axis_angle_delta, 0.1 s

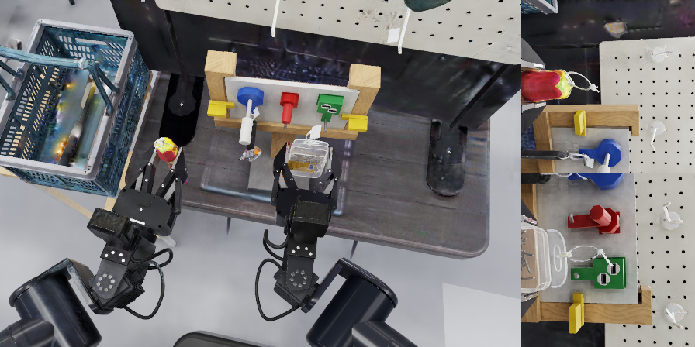R 500 24 220, 99 7 -7, 7 -100 -2, 62. L 446 237 233, 100 -7 -1, -7 -100 -1, 30. Camera 231 46 857, 32 7 -94, 21 -98 0

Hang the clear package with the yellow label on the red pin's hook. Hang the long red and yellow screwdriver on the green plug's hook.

right position: 0.0 1.7 -0.7; rotation: 0.01 0.00 1.00 1.0; gripper: 4.9
left position: 0.0 0.0 0.0; rotation: 0.13 -0.93 -0.35 0.1; gripper: 1.7
